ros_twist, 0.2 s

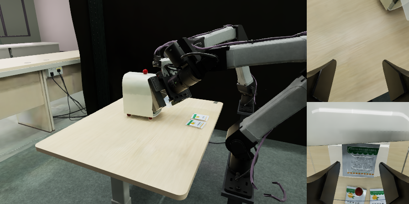R 358 31 130, 65 4 -75, 5 -100 -2, 71. L 272 263 165, 73 -35 -59, -42 -91 2, 86. Camera 23 883 419, 40 -85 -34, -91 -42 0

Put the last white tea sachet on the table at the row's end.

right_twist: {linear: {x: 0.001, y: 0.001, z: 0.003}, angular: {x: 0.02, y: 0.00, z: 0.00}}
right_gripper: {position: 0.072}
left_twist: {linear: {x: 0.000, y: 0.000, z: 0.000}, angular: {x: 0.00, y: 0.00, z: 0.00}}
left_gripper: {position: 0.087}
